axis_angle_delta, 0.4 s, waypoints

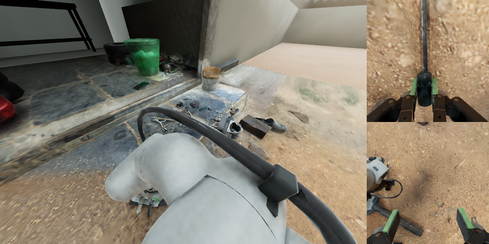R 302 -493 403, 46 0 -89, 1 -100 0, 91. L 378 -265 26, -1 3 -100, 9 -100 -3, 25. Camera 151 81 714, 0 73 -69, 100 0 0

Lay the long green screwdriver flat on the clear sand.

right rotation: -0.28 0.59 0.76 0.1
left position: 0.0 -0.7 -0.6; rotation: -0.93 -0.35 0.10 1.4; gripper: 0.0
